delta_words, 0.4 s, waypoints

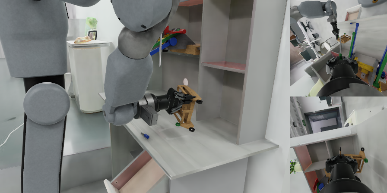R 178 232 766, 88 4 48, -13 98 17, 6. L 71 -18 962, 65 67 -36, -18 60 78, 15. Camera 410, 0 28 96, 100 0 0

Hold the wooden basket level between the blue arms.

R right 15 down 7 near 2 tipnear 9 ccw 6 tipright 8 close 6 L right 0 tipaway 0 close 15
